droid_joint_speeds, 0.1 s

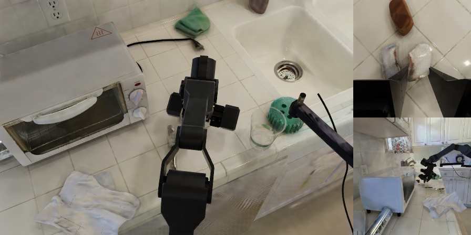R joints -26 134 106 -39 4 9, 480 -250 26, 32 -23 -92, -59 -81 0, 31. Camera -8 -22 808, 54 -16 -82, -32 -95 -2

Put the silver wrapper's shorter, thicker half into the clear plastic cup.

[0.05, -0.03, 0.34, -0.55, 0.37, -1.29, 0.70]
